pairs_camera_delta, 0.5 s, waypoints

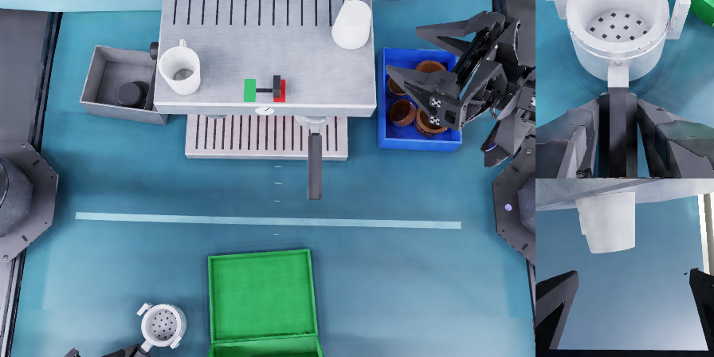R 177 -155 592, -77 -39 51, -59 73 -33, 67. L -195 270 727, 51 -46 72, 79 59 -18, 20. Camera 801, -1 -27 -96

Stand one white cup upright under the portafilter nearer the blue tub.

R: position x=+2 y=-35 z=+36 rotation rx=+10.0 ry=-15.0 rz=-10.9 grip=+1 | L: position x=-1 y=+0 z=-3 rotation rx=+0.1 ry=+0.1 rz=+0.2 grip=-20
